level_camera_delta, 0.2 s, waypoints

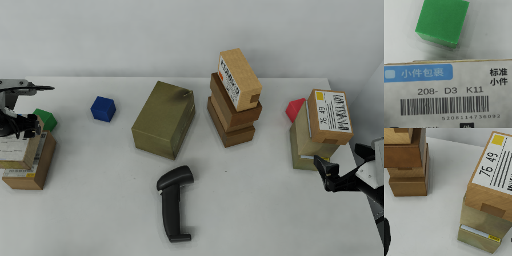R 306 542 296, -25 52 81, 96 0 30, 93. L -405 656 423, 0 92 39, 100 0 -1, 79. Camera 779, 2 83 55, 100 -3 0

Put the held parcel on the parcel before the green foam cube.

R488488517494495503501 L501514499500500500460
